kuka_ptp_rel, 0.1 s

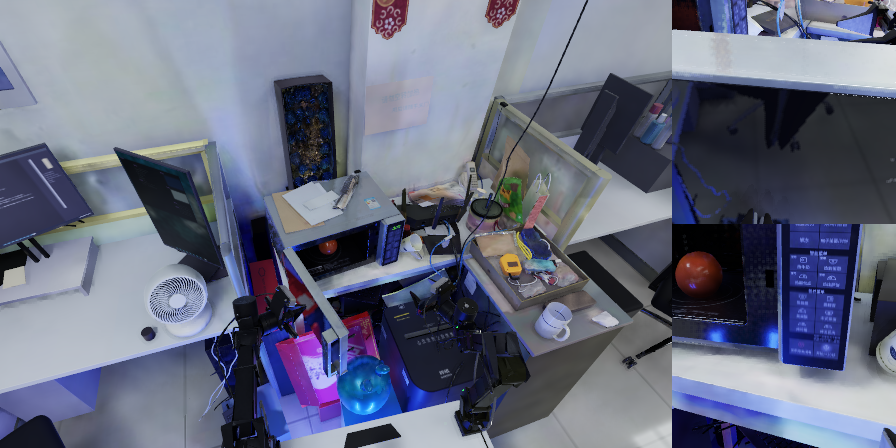R joints -10 83 25 58 -35 0, 393 -274 125, 91 41 -4, 41 -91 -1, 87. L joints 0 73 61 -19 59 28, 332 152 222, 41 -87 -27, -90 -44 2, 4. Camera -280 175 1167, 70 -15 -70, -20 -98 0

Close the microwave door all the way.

R: PTP_REL {A1 -0.07, A2 0.18, A3 0.01, A4 0.37, A5 -0.23, A6 0.01}
R: GRIP(87.7)
L: PTP_REL {A1 -1.29, A2 0.40, A3 0.04, A4 1.44, A5 -1.06, A6 -1.35}
L: GRIP(2.0)
